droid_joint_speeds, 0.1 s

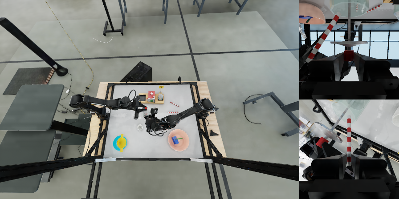R joints 22 109 83 -12 47 -6, -61 54 202, 49 75 -44, -81 22 -54, 7. L joints 3 75 38 17 4 1, 5 51 208, -3 -94 -33, 100 -3 -1, 18. Camera -295 0 1026, 42 2 -91, 0 -100 -3

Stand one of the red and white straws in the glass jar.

[-0.07, -0.02, -0.23, 0.25, -0.05, -0.05, 1.00, 0.00, 0.00, 0.00, 0.00, 0.00, 0.00, 1.00]
